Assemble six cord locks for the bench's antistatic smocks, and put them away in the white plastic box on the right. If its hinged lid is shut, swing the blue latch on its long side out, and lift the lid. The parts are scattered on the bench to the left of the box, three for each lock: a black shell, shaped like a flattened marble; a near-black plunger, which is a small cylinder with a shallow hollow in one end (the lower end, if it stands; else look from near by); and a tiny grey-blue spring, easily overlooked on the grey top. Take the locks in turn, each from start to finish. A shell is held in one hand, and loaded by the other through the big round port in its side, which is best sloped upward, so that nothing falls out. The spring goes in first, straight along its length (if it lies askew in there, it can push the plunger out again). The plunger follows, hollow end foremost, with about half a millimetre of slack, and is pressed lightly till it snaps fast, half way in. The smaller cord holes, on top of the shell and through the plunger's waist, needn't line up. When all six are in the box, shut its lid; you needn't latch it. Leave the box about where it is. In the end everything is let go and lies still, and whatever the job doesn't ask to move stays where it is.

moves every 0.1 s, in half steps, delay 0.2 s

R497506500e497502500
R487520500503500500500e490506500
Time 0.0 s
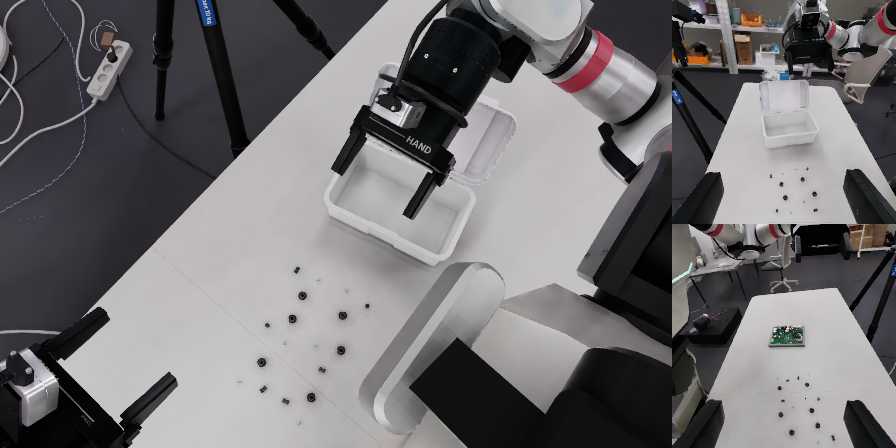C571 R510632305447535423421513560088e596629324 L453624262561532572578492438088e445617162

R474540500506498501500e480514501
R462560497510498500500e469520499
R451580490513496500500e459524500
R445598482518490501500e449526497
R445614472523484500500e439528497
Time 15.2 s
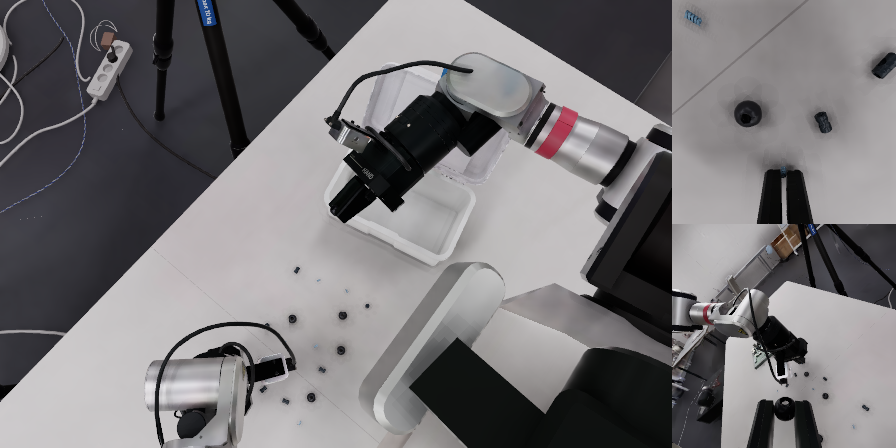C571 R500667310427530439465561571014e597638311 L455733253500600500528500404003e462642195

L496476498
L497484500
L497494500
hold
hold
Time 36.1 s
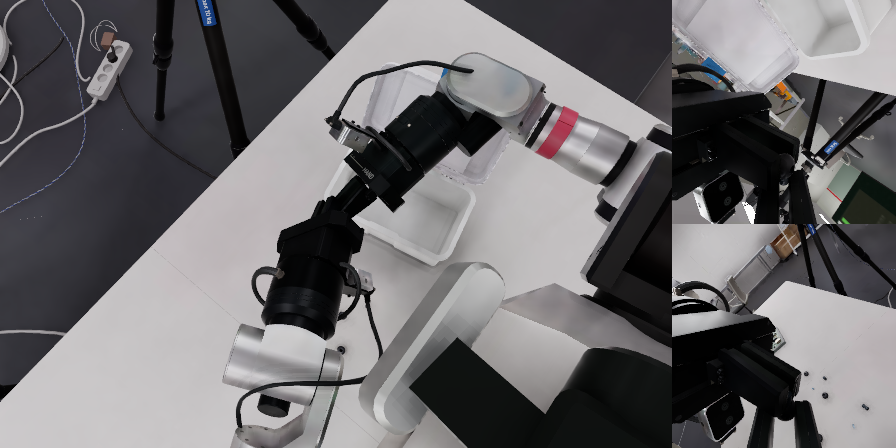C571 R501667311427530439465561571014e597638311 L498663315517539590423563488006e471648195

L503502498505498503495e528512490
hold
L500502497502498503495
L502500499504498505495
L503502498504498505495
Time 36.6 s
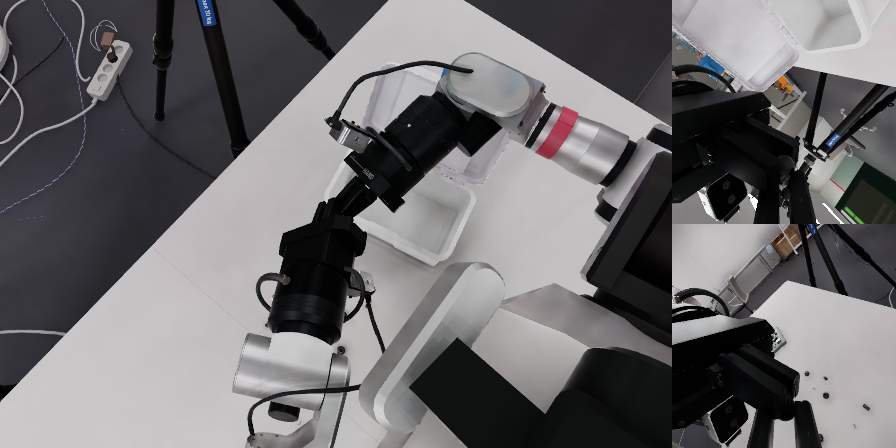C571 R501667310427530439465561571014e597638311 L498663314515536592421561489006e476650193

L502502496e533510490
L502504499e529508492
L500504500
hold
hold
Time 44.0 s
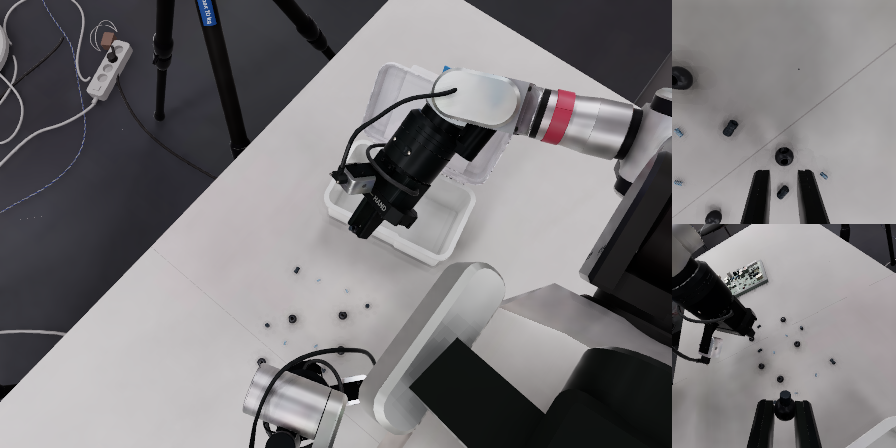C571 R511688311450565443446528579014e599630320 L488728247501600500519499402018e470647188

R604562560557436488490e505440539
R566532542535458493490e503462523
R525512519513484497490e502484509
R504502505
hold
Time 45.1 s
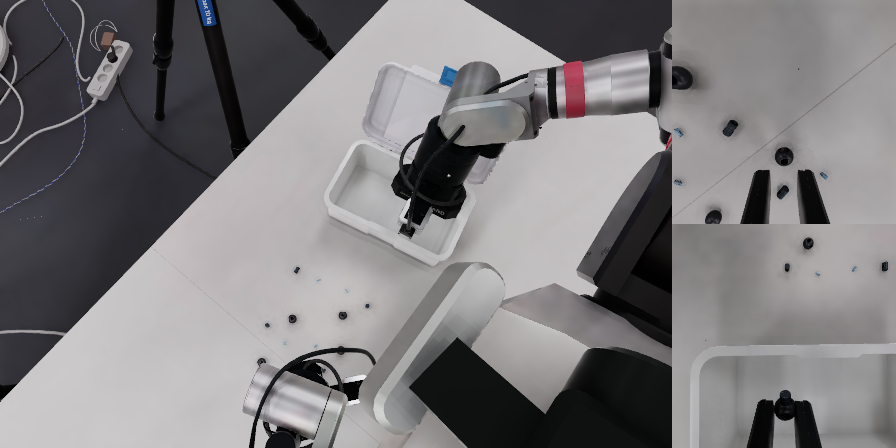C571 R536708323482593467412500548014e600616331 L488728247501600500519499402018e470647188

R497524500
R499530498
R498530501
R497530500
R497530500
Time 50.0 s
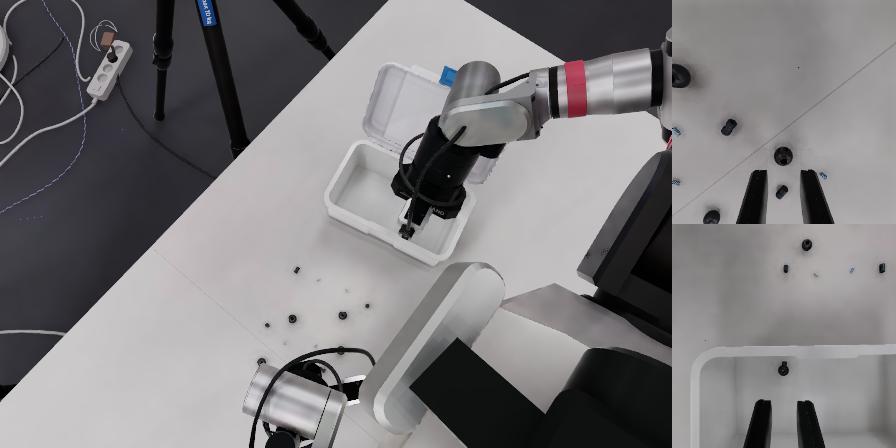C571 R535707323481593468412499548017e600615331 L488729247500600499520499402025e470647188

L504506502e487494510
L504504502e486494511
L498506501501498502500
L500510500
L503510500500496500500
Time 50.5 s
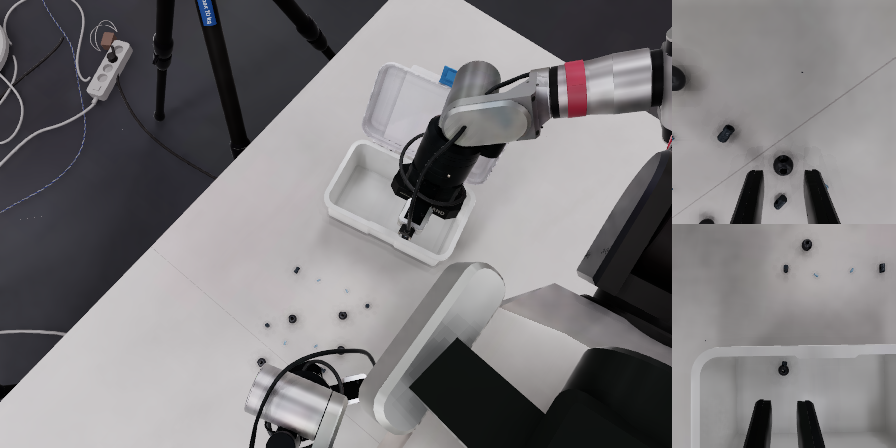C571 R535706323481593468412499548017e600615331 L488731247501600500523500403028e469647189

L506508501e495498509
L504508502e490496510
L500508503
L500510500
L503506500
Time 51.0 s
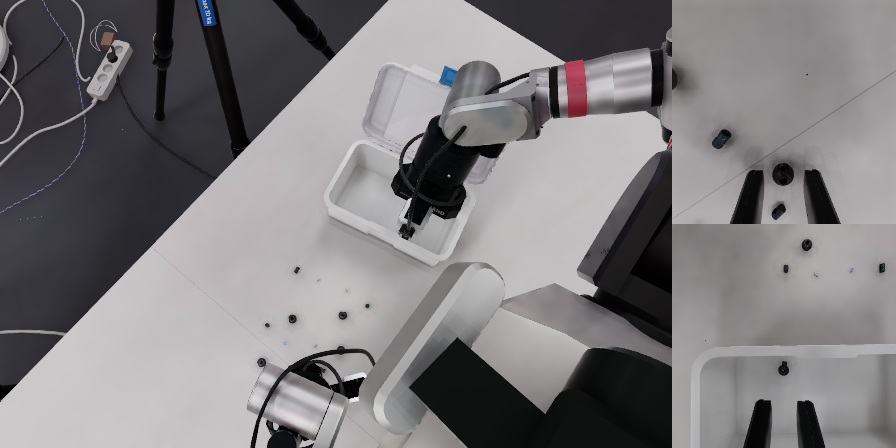C571 R535706323481593467412499548017e600615331 L488733246500600500525500403028e468646190

L504504502
L505504503
L504502502502500499482e492496509
L504500502502500499482e491496507
L497500502500502500489
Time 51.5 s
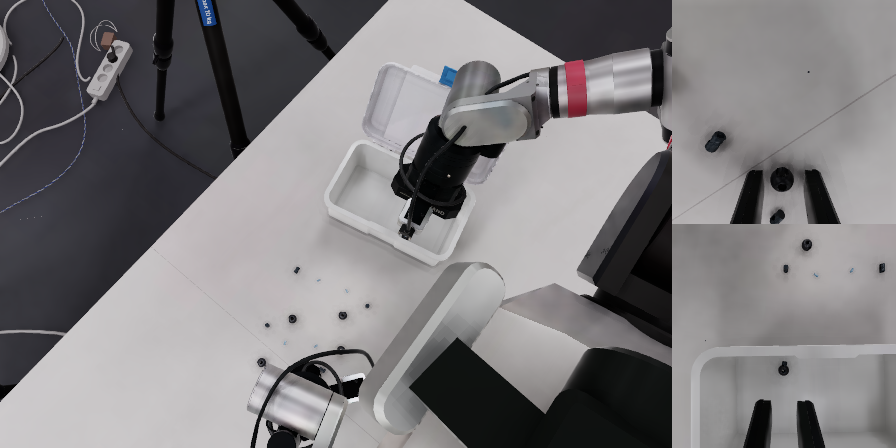C571 R535706323481593467412499548017e600615331 L489735246500600500525500403024e469646191

L502500503
hold
hold
L501500502500500500505
hold
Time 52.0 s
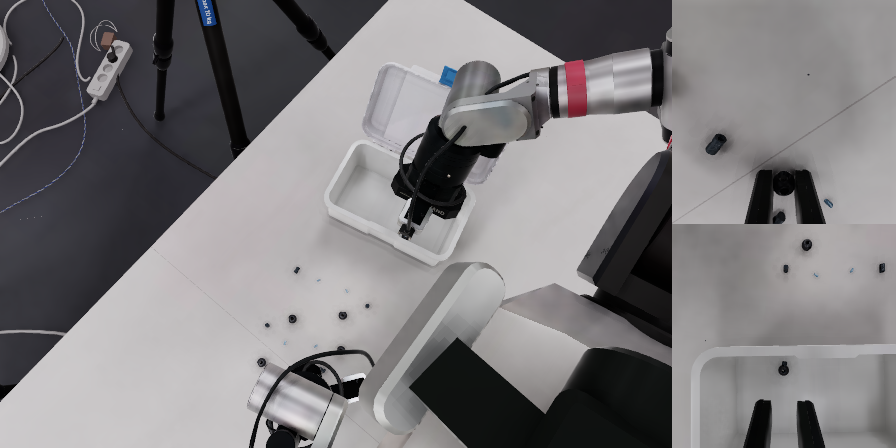C571 R535706323481593467412499548017e600615331 L489735246501600500525500403014e467646192

hold
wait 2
L498488501500500500490
L498476501
L497478500
L497478500
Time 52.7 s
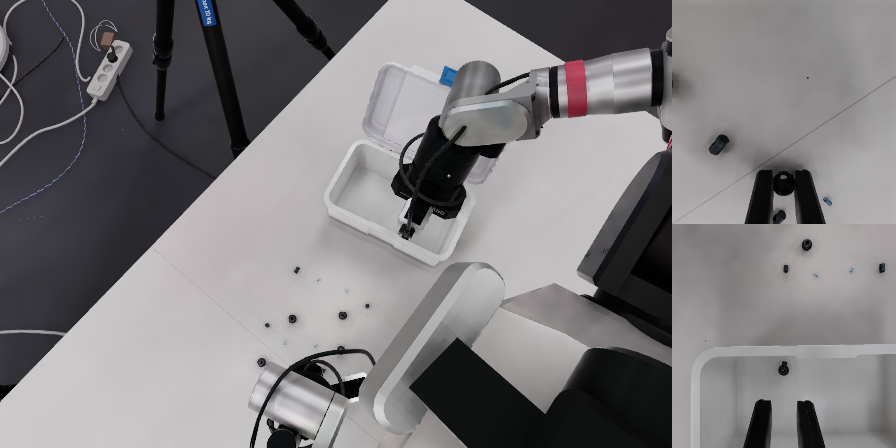C571 R535706323481593467412499548017e600615331 L489733247501600500525499403014e467646192

L497474500
L496480501e475486507
L496490501e479488509
L494498499
hold
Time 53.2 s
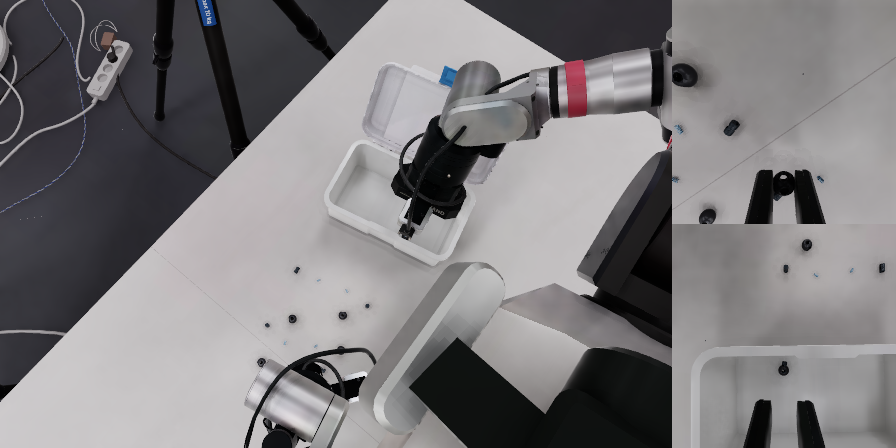C571 R535706323481593467412499548017e600615331 L489728247501600500525500403014e464644192

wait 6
L503498500500498497490e502500499
L509496498499490493490e502502493
L514492499498480484490e507504487
L522488498496472475490e509506480
L523480500497464467490e512506473
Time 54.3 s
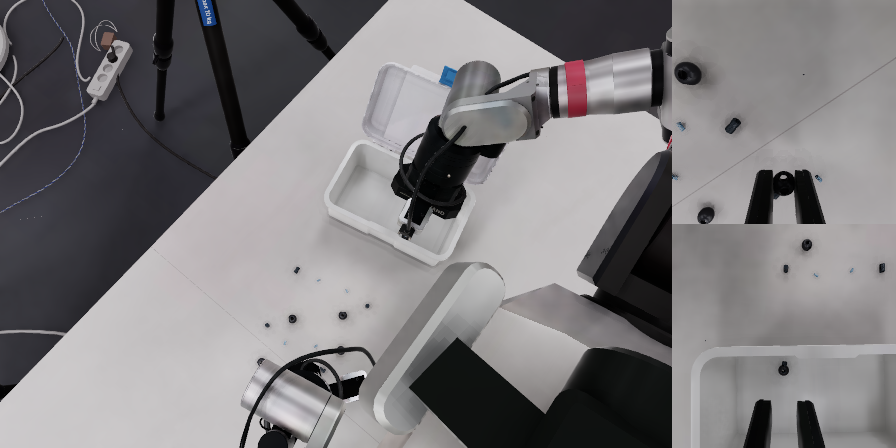C571 R535706323481593467412499548017e600615331 L490727246505600499529498404014e463644191

L524472504497458461490e514506466
L519464511499452457490e516506462
L512454516501446453490e518504458
L498444520503442452490e520502451
L482436522507440451490e521500450
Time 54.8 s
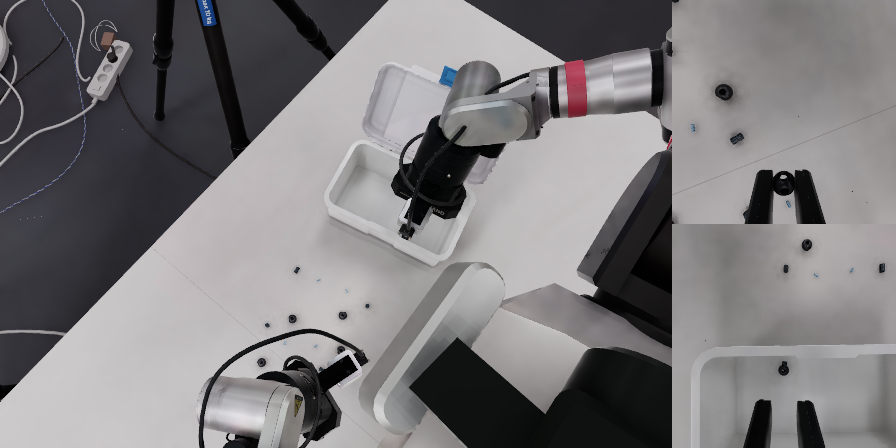C571 R535706323481593467412499548017e600615331 L496720248537593505558481421014e467645183

L465428523511440453490e523498446
L445422518514440456490e525496445
L429416513518440458490e525494445
L413414503520442464490e525490445
L404414492522446470490e525488447
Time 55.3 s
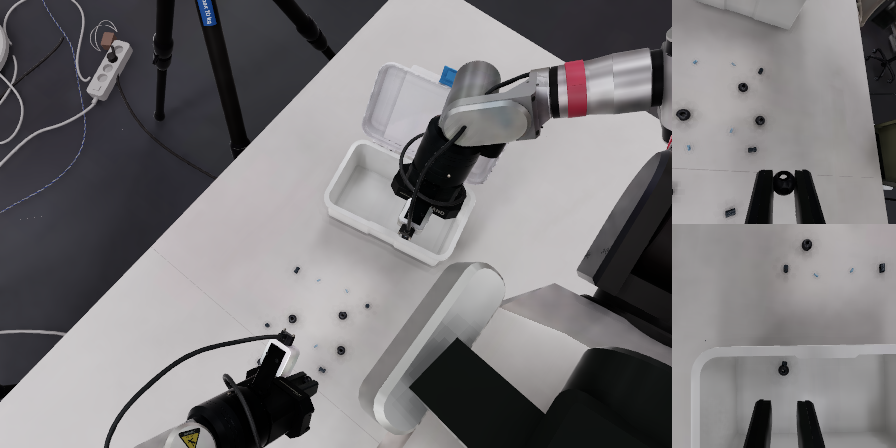C571 R535706323481593467412499548017e600615331 L487699254562564545578453458014e473644169

L399414483523450474490e525486452
L401418471521454478490e525486454
L409424465520458484490e523486459
L419434462518466488490e520486464
L434444465514474492490e514488473
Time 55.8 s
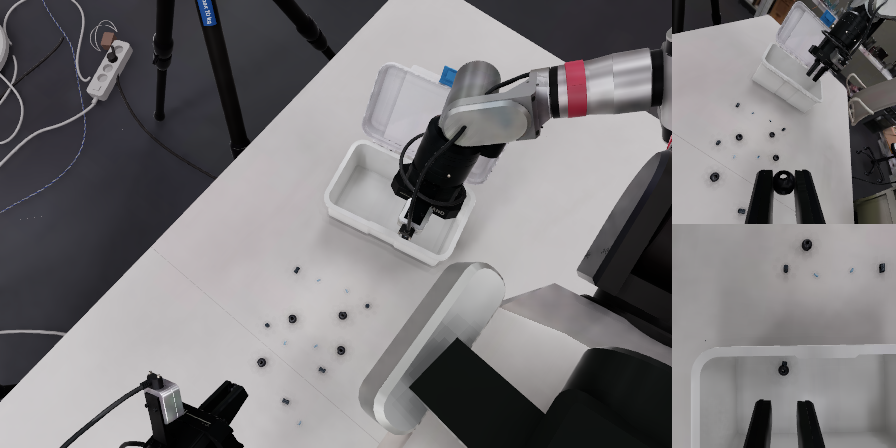C571 R535706323481593467412499548017e600615331 L465679251549540577579442480014e478642158

L452458472509480495490e512490480
L472476481506488498490e509494485
L488490492e503498495
L498498497
hold
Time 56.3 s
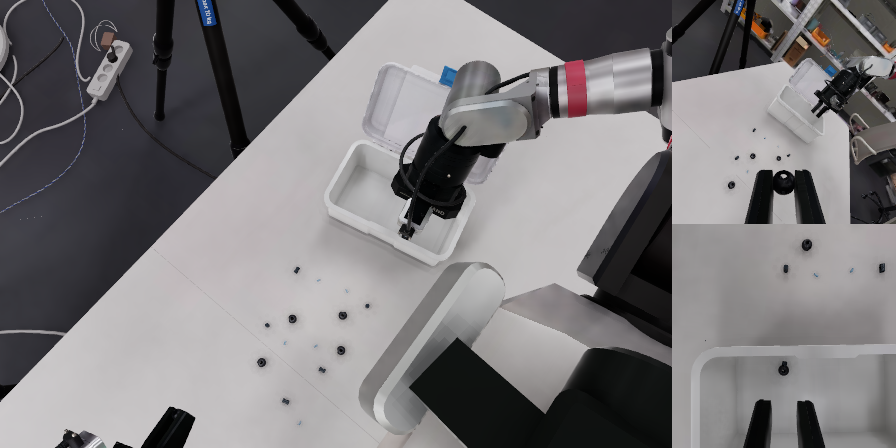C571 R535706323481593467412499548017e600615331 L452668244536530588578439489014e481639153

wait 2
R481496469499492498500e486512501
R444482410499476496500e457534504
R411464372504462499500e431550503
R423462400509468505500e438540503
R461480457507486505500e470518501
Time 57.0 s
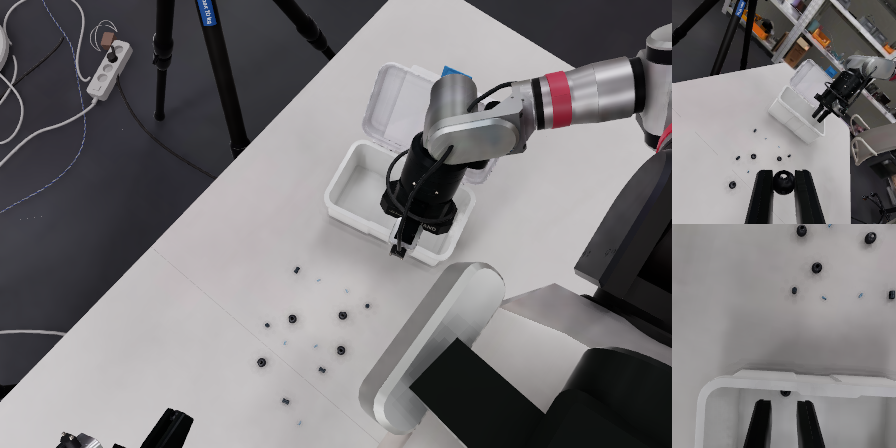C571 R529704312488593466408502538017e596618331 L452668244536530589578439489014e482639153

R491496492
hold
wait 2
R495510497501494502500e492508499
R484536492507482502500e473524491
R472566487514466502500e445544485
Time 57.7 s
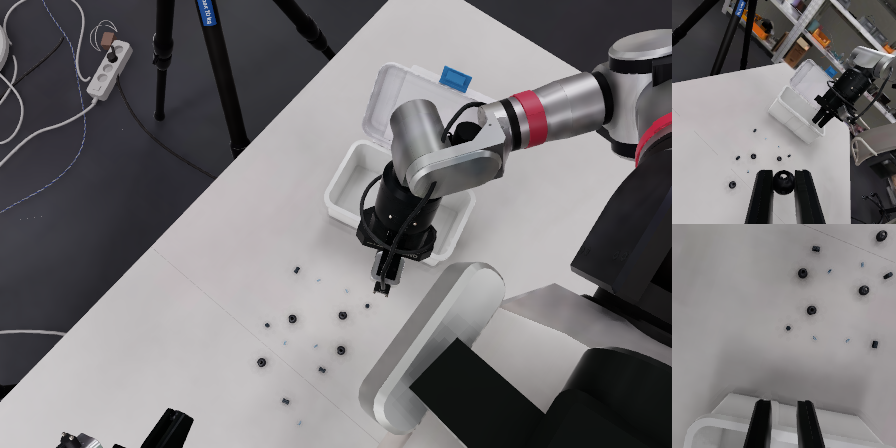C571 R522701303489594468404499528017e588624331 L452668244536530589578439489014e482639153

R461584477521450501500e421554478
R452590472527438502500e406552472
R446584471531430504500e400546467
R447568478532430502500e404534466
R453546486528442503500e421522471
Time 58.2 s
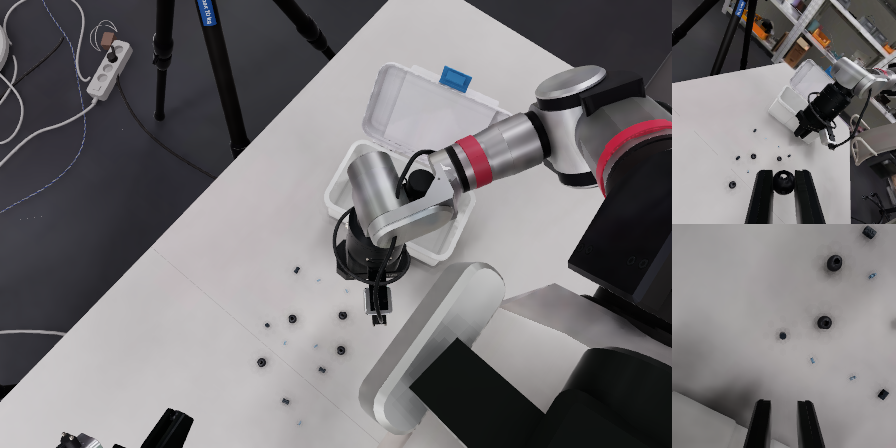C571 R513720299498599483401495487017e573634327 L452668244536530589578439489014e482639153

R467524493520464502500e451510480
R486510498508486501500e478504492
R496502498
hold
hold
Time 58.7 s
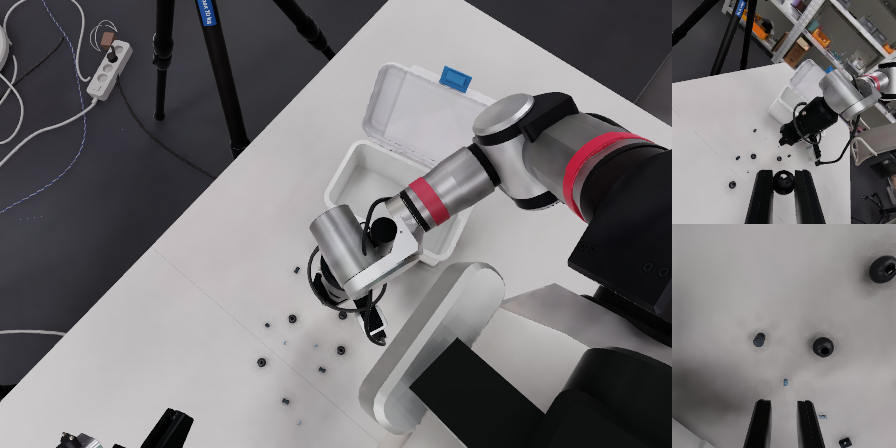C571 R506728296499600500412499453017e558638321 L452668244536530589578439489014e482639153

hold
R498510501
R497520502
R497524502
R498522501500502500500
R500516500
R500512497
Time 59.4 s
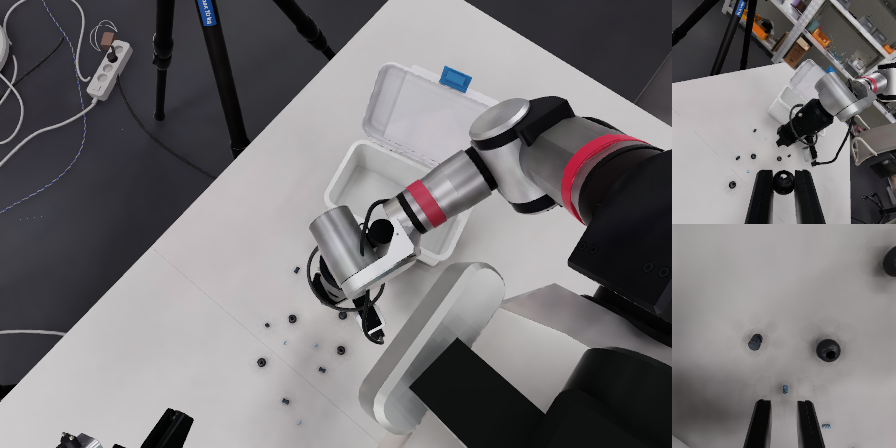C571 R505732297499600500412499453017e557639320 L452668244536530589578439489014e482639153

R500514497
R500512497
R502508499
R502504499
hold
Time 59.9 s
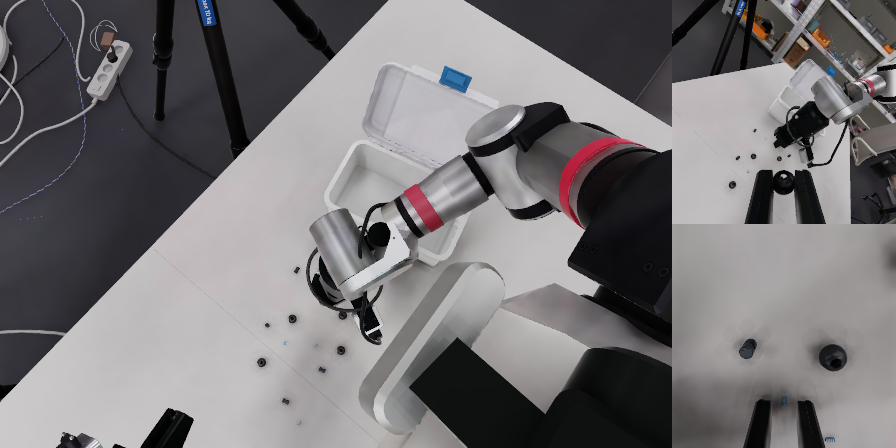C571 R505735297499600500411499454017e556640319 L452668244536530589578439489014e482639153

R500502497500500500488
R500502497500500500488
R502502499499500498494
hold
hold
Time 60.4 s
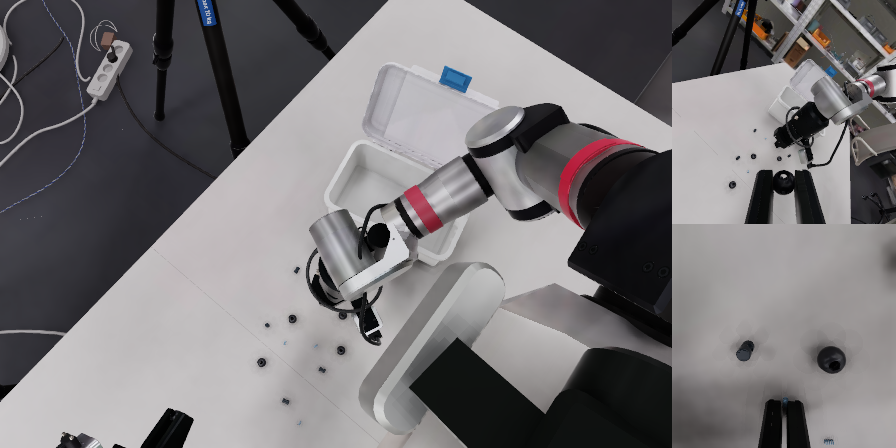C571 R504735297499600500411499454003e556640318 L452668244536530589578439489014e482639153

hold
hold
R503492500
R501482502
R500476503
R498476504
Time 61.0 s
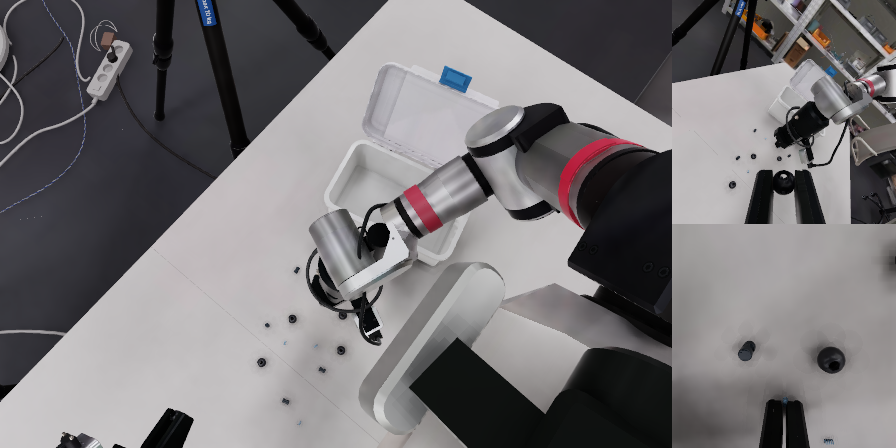C571 R505734297500600500411499454002e556640319 L452668244536530589578439489014e482639153

R497476502
R497474502
R498484504
R498494504
R498498504
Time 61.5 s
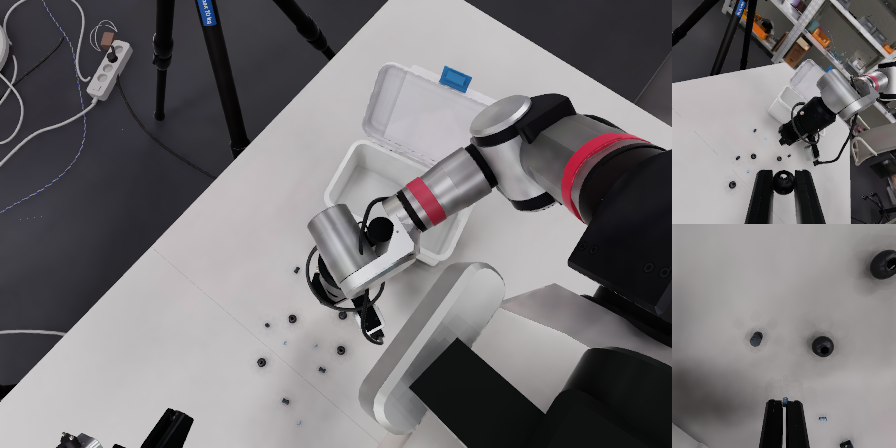C571 R505729297500600500411500454002e557639321 L452668244536530589578439489014e482639153

hold
hold
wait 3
R487496490498496507500e504502499
R454486465491484520500e503506495
R414468430484470538500e503510488
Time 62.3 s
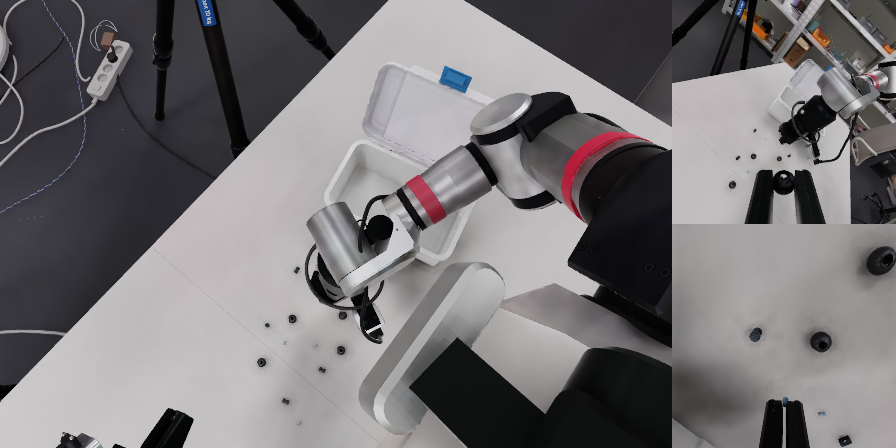C571 R504728297499600500412499453002e557638321 L452668244536530589578439489014e482639153

R378440400481460556500e502516480
R357406384480452572500e503520475
R351372380485450581500e504520473
R361342389490454587500e505520471
R379322402496460588500e505520471
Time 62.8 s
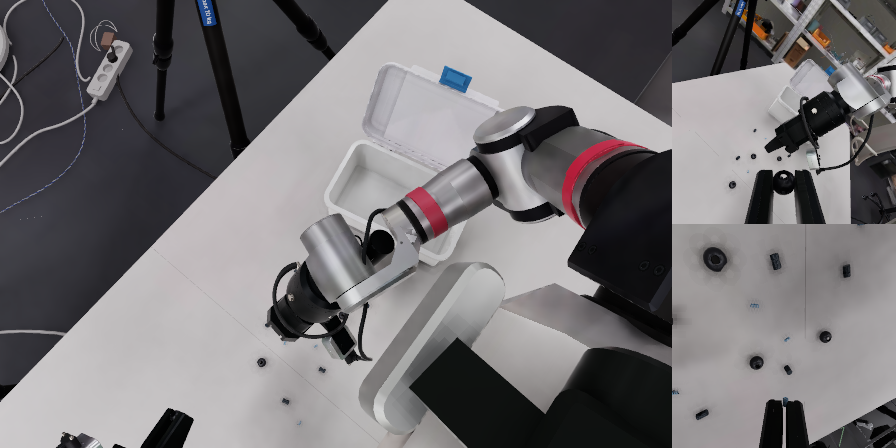C571 R476712276457588479443456430002e558641318 L452668244536530589578439489014e482639153

R405320425500470584500e506518472
R432332444503478574500e504514476
R460366465505486557500e505512481
R478416482503494536500e503508488
R492468493500498513500e501504494
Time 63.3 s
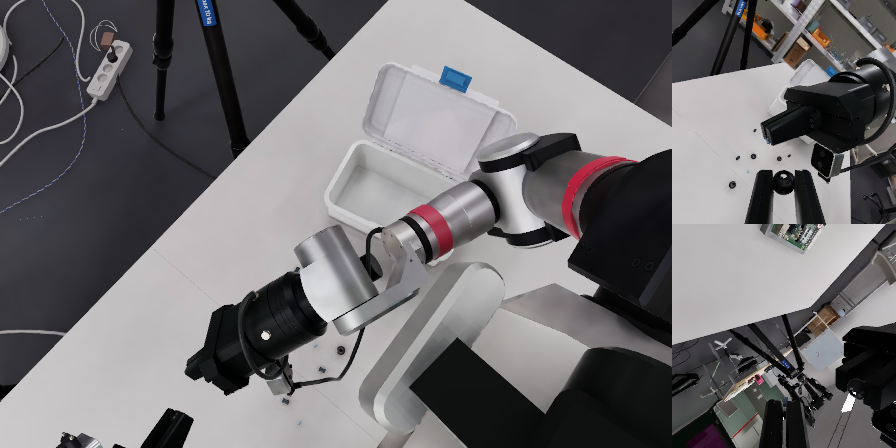C571 R450670256418541459508438422002e559645311 L452668244536530589578439489014e482639153

R499494496
hold
hold
hold
hold
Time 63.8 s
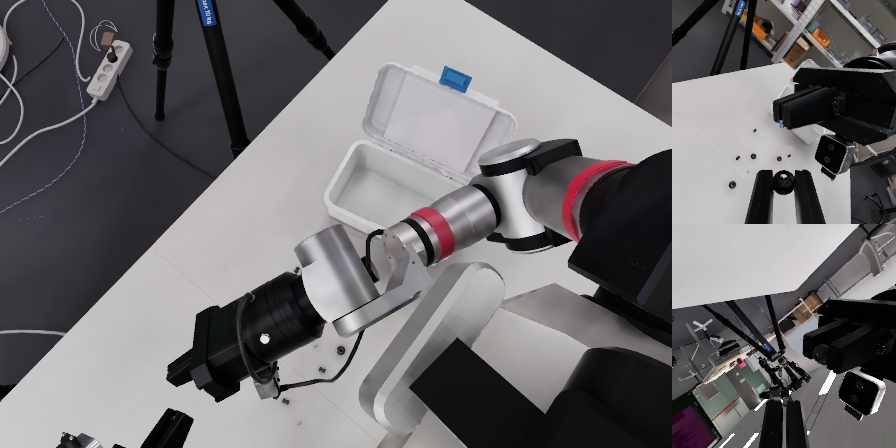C571 R448662255415532458516440422002e559646309 L452668244536530589578439489014e482639153

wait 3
R498498488
R495498478
R496498482
R496500482
R494502477
R496500482e500512472
R499504483e505512471
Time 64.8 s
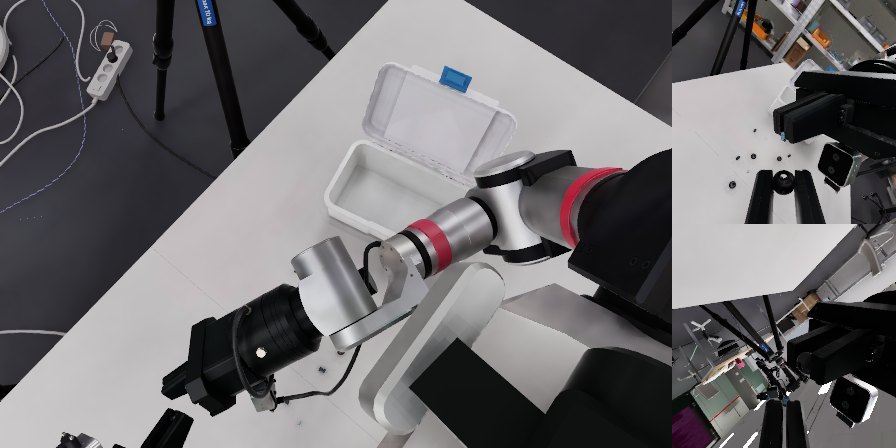C571 R447661250415532458516440422002e558648306 L452668244536530589578439489014e482639153

R498506478
R502506480
R506508488
R505508493
R503506495
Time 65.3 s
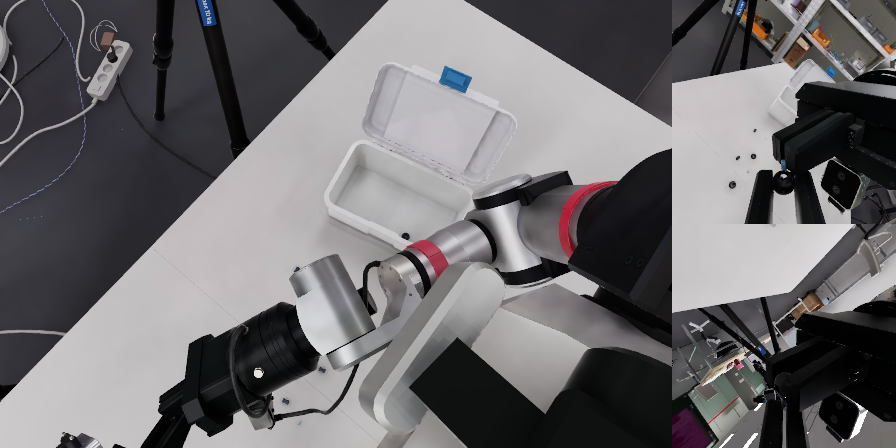C571 R447662246415532458516440422002e558650300 L452668244536530589578439489014e482639153

R503508498
R505506496
R502504496e507504487
Re504504489
R500502500500500500515
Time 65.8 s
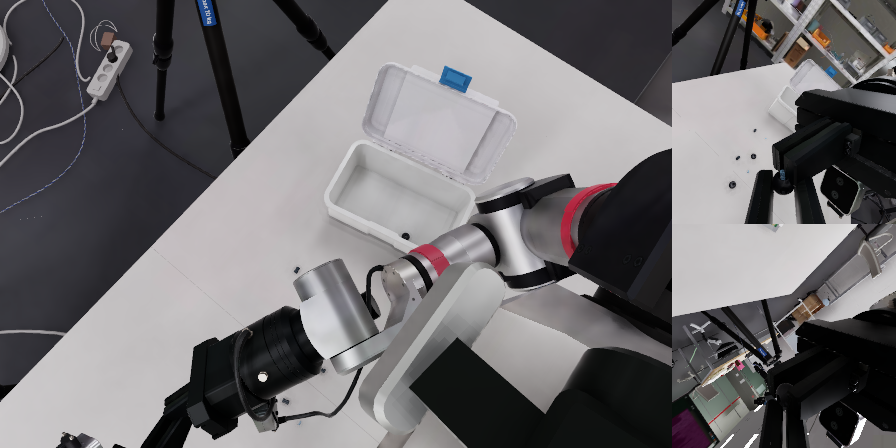C571 R448664245415532458516441421002e559651299 L452668244536530589578439489014e482639153

R501502502500500500515
R501502502500500500509
hold
hold
hold
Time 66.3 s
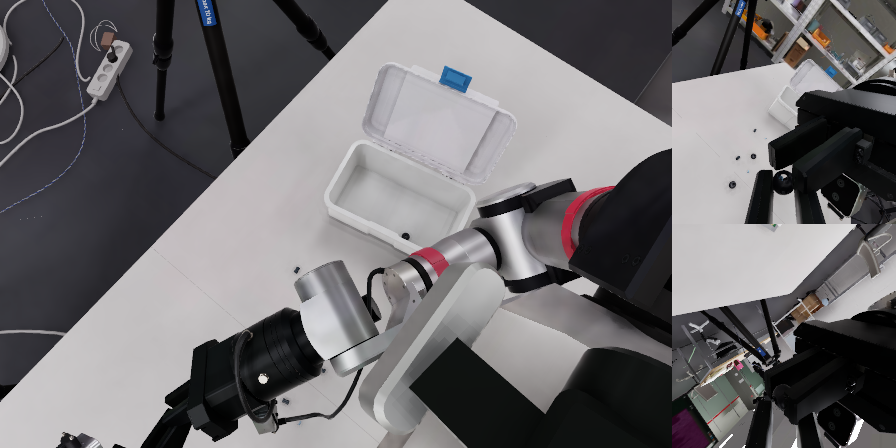C571 R448664244415532458516440422016e559651298 L452668244536530589578439489014e482639153

R495492507
R489486512
R490486516
R497490515
R500494516
R500494516
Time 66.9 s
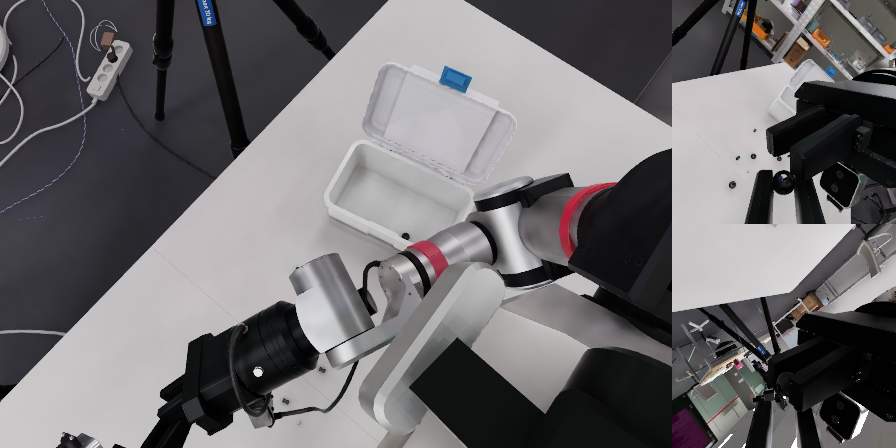C571 R447662247415532458516440421016e558650300 L452668244536530589578439489014e482639153

R499496511
R500498510
R500498510
R502498512
R500496510
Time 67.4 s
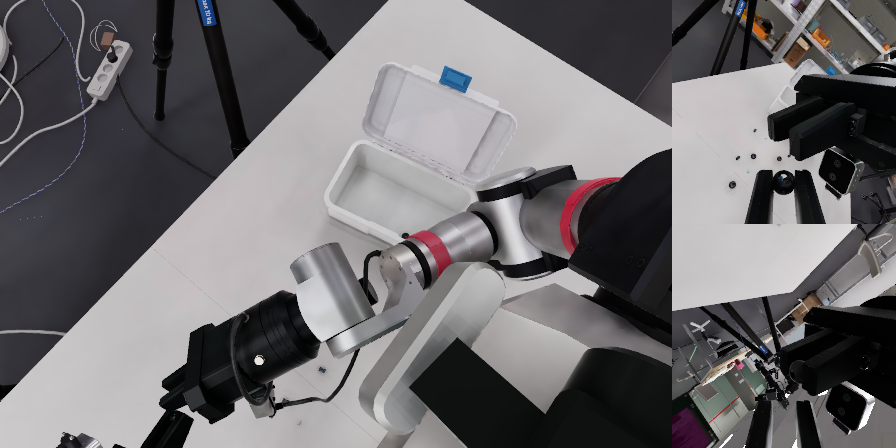C571 R447662250415533458516440421016e559649302 L452668244536530589578439489014e482639153

R499498508
R501498507
R501498507
R501498507
R501496507
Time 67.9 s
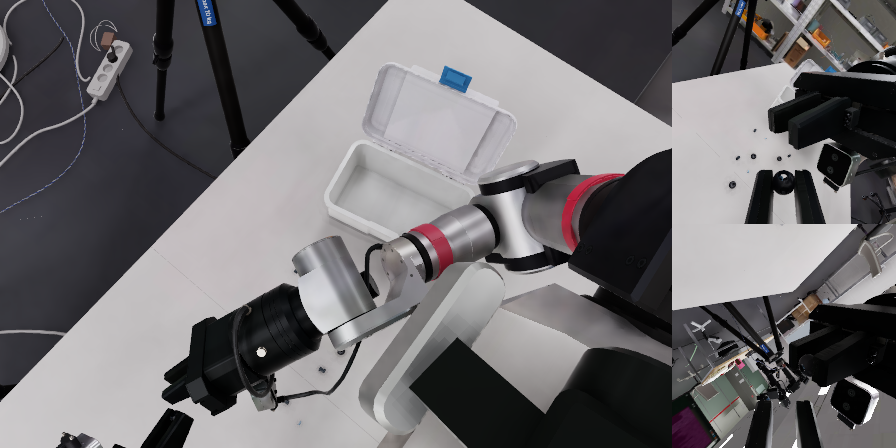C571 R448662252415533458516440421016e559649304 L452668244536530589578439489014e482639153

R501496507
R501498507
R501498507
R501498507
R501498507
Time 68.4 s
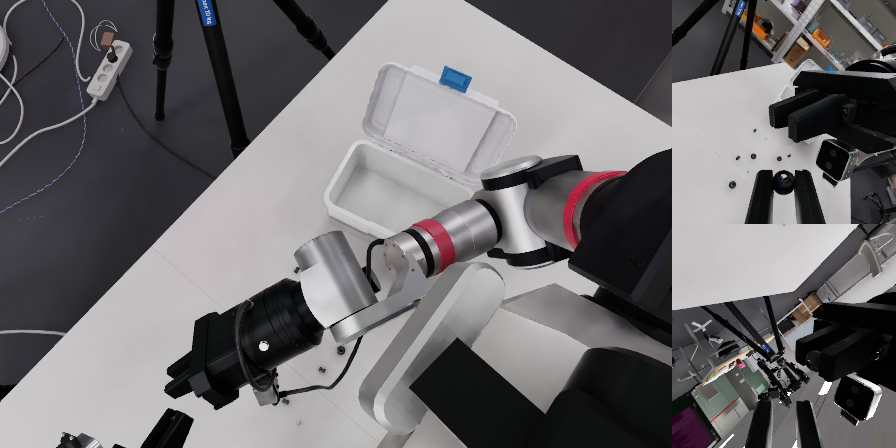C571 R448663253415533458516440421016e560648306 L452668244536530589578439489014e482639153

R501496507
R499496506
R498496501
hold
hold
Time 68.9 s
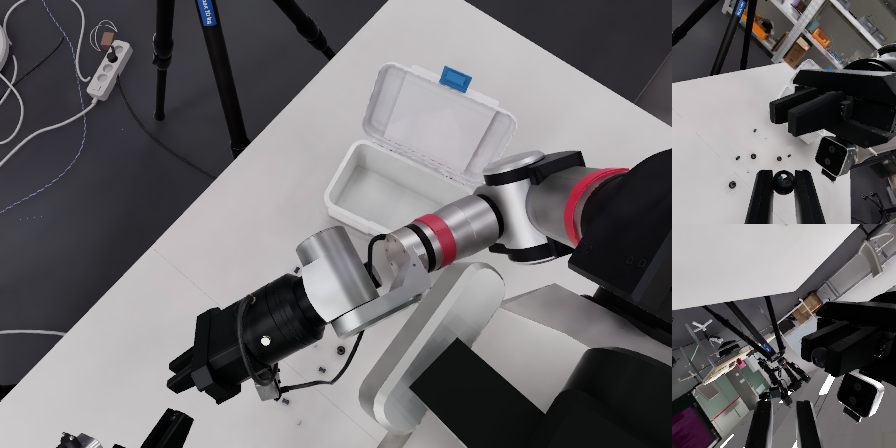C571 R449663255415533458516440421016e560648307 L452668244536530589578439489014e482639153

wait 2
R500502503499502498500e500502497
R498516507497504492500e499500498
R497534512492508483500e494500499
R496554521490512475500e490498500
R498566527488514469500e487498503
R500578533485518461500e484496502
R504586540481526457500e482496504
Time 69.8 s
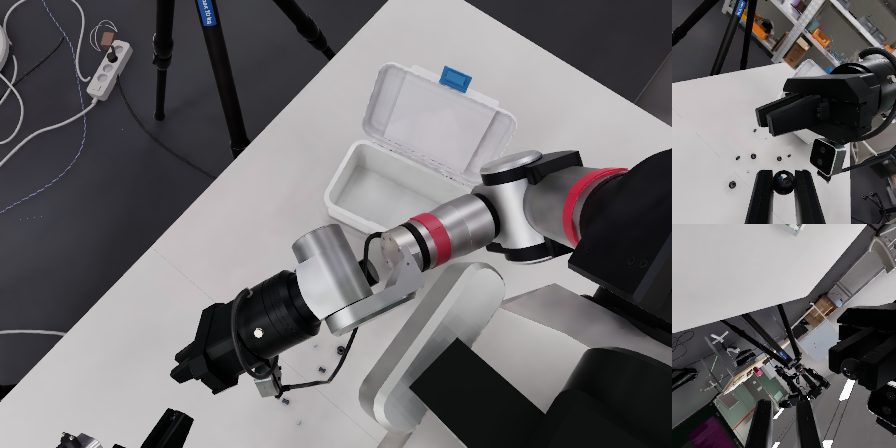C571 R448672259418543462499433425016e559647307 L452668244536530589578439489014e482639153

R509592547481530454500e480494503
R517598553483534452500e480494503
R523596558480540449500e480494503
R530594560482544448500e477494503
R535588564483548450500e475492504
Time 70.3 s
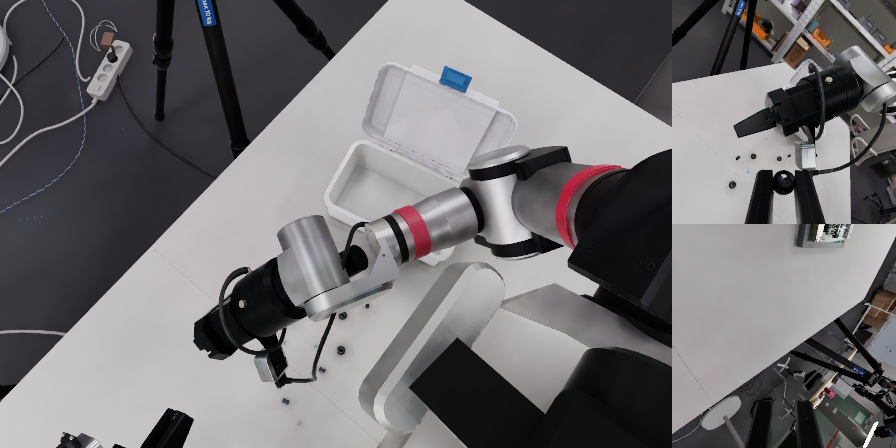C571 R452697272434570474450432446016e554646308 L452668244536530589578439489014e482639153

R542582566486550450500e477492503
R549576565487552452500e477492503
R553566563490554455500e477492503
R556558561494554457500e480492503
R555546556495554461500e478492502
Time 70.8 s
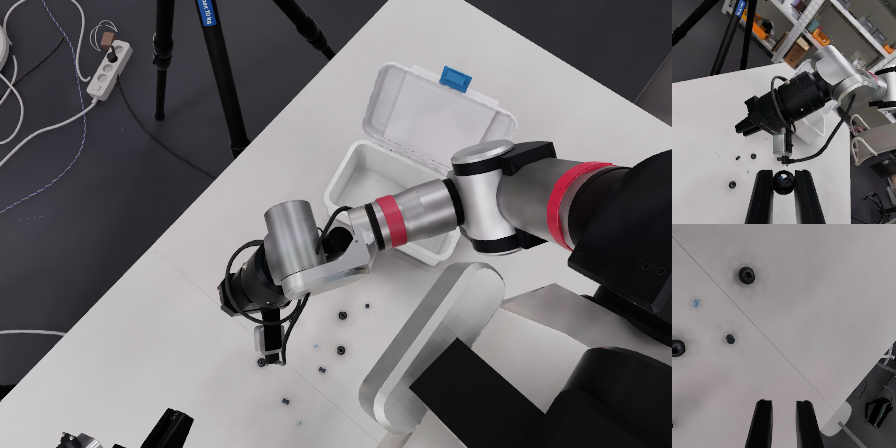C571 R463717289462592489409461489016e548644309 L452668244536530589578439489014e482639153

R554538552498552466500e481492502
R552530546501548469500e483492501
R547522537500542472500e483492501
R542516530501536476500e486494501
R534512524502528480500e490496500
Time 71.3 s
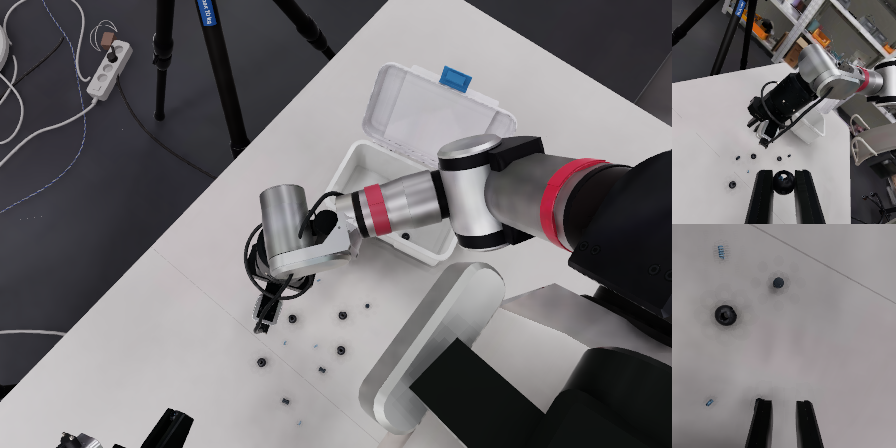C571 R477726302489599498406490534016e544642310 L452668244536530589578439489014e482639153

R525508516502520486500e492496499
R513504507499512493500e496498501
R506500501e500500500
hold
hold
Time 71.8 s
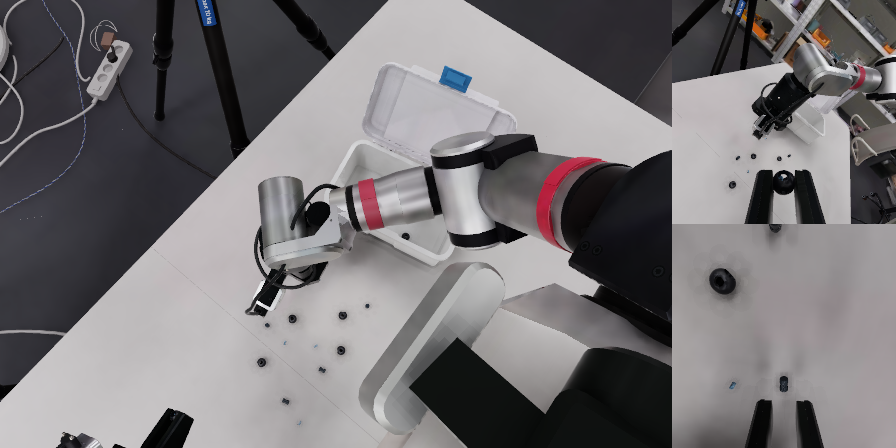C571 R482728306499600500412499548016e542641310 L452668244536530589578439489014e482639153

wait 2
R499506496
R497510492
R495512491
R494510492
R494508492
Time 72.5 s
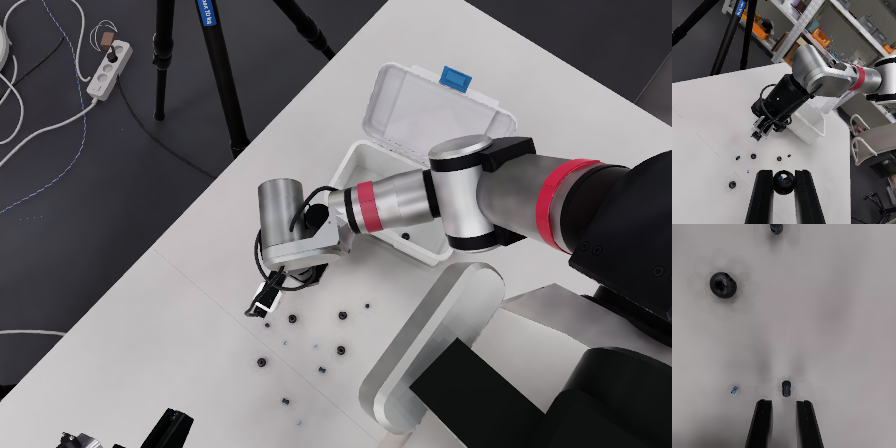C571 R482729305500600500413500549016e541641309 L452668244536530589578439489014e482639153

R494506492
R495506494e488492504
R495504497e489490509
R496504501
R497506500
